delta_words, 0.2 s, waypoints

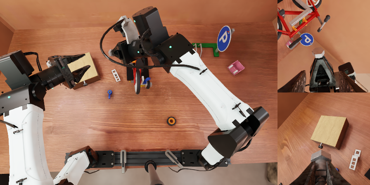R -91 477 311, -77 57 28, 58 48 66, 15. L -195 463 266, 69 32 65, -23 -76 61, 41. Camera 786, -2 95 32, 100 2 0

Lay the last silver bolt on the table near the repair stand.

R right 74 up 11 away 40 tipnear 4 cw 7 tipright 6 close 15 L left 1 up 8 near 2 tipaway 2 cw 1 tipleft 1 open 1
